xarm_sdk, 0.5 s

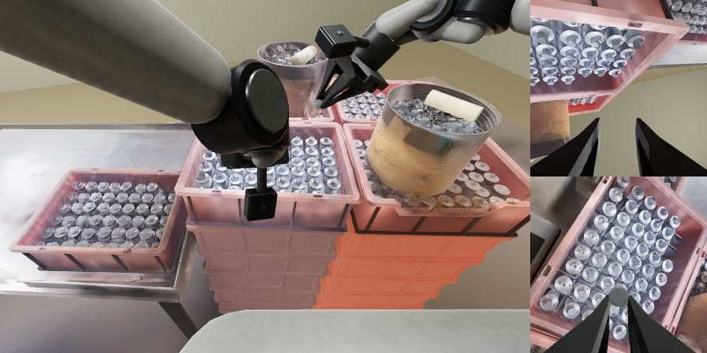R 496 -45 1190, 2 58 -82, 85 41 32, 14. L 414 109 1138, 61 37 -70, -30 93 23, 28. Base. Camera 65 62 1432, 70 0 -71, 0 -100 0
right.set_servo_cartesian([496.1, -44.9, 1189.8, 158.9, -28.8, 126.4])
right.set_gripper_position(134)
left.set_servo_cartesian([413.6, 108.6, 1138.0, 162.0, 42.4, -174.3])
left.set_gripper_position(264)
base.move(0.0, 0.0, 0.0)

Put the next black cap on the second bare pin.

right.set_servo_cartesian([487.9, 5.7, 1183.1, 156.0, -24.5, 148.4])
right.set_gripper_position(77)
left.set_servo_cartesian([400.9, 88.5, 1159.8, 156.3, 41.5, -197.1])
left.set_gripper_position(275)
